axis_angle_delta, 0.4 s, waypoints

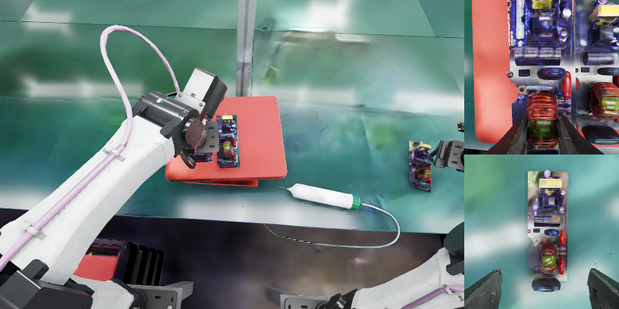R 386 -561 121, 38 -14 -91, -24 -97 4, 63. L 364 98 197, 39 5 -92, 10 -99 -2, 22. Camera 91 0 696, 44 2 -90, 5 -100 0

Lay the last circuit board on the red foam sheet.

right position: -0.2 -0.6 -1.2; rotation: 0.94 -0.16 0.31 2.7; gripper: 6.4
left position: 0.0 -0.1 0.0; rotation: 0.21 0.35 -0.91 0.2; gripper: 0.7
